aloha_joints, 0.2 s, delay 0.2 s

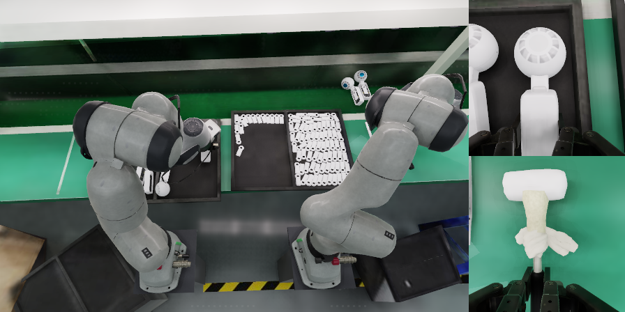R joints -26 37 -22 -108 18 139 -63, 427 -750 31, -3 1 -100, 9 -100 -1, 17. L joints -47 14 28 -156 27 184 -46, 433 139 40, 29 -2 -96, -3 -100 2, 42. Camera -168 2 1109, 47 1 -89, -2 -100 -2
[-0.815, 0.244, 0.491, -2.716, 0.475, 3.215, -0.808, 0.48, -0.450, 0.639, -0.385, -1.892, 0.314, 2.432, -1.101, 0.20]

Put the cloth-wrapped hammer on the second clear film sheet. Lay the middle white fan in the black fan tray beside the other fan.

[-0.839, 0.272, 0.515, -2.678, 0.494, 3.209, -0.840, 0.02, -0.456, 0.661, -0.366, -1.867, 0.335, 2.454, -1.104, 0.00]
